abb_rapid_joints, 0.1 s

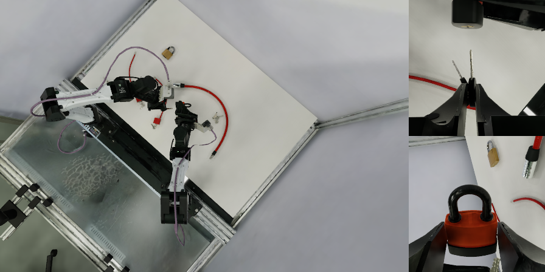R joints 40 87 39 30 8 89, 336 -8 176, 81 50 -31, -23 -22 -95, 46. L joints -32 86 65 -29 22 -1, 282 54 172, 33 -62 -71, -69 -67 27, 6. Camera 235 -235 1277, 6 5 -100, 66 -75 0
T_ROB_R: MoveAbsJ [40.1,87.2,38.6,30.4,7.7,89.1], vmax, fine, tool0;
T_ROB_R: g_MoveTo 45.6;
T_ROB_L: MoveAbsJ [-32.3,85.8,65.5,-29.5,21.7,-1.0], vmax, fine, tool0;
T_ROB_L: g_MoveTo 6.0;

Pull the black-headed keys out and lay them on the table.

T_ROB_R: MoveAbsJ [40.2,87.1,38.3,30.6,8.2,89.2], vmax, fine, tool0;
T_ROB_R: g_MoveTo 1.1;
T_ROB_L: MoveAbsJ [-32.3,85.4,65.4,-29.0,21.4,-1.4], vmax, fine, tool0;
T_ROB_L: g_MoveTo 0.0;
